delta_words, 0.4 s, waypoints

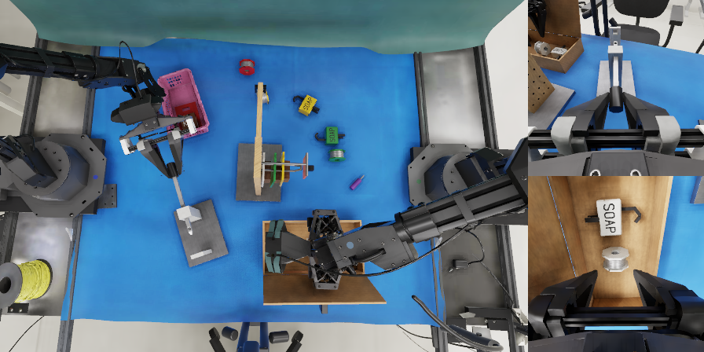R 123 708 -26, -2 100 0, 3 0 100, 51. L -192 658 139, 30 34 -89, -95 0 -32, 18. Camera 771, 1 98 19, 100 -1 0

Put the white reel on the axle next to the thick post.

R left 7 down 5 tipnear 2 cw 1 tipleft 2 close 1 L near 1 tipaway 0 close 4
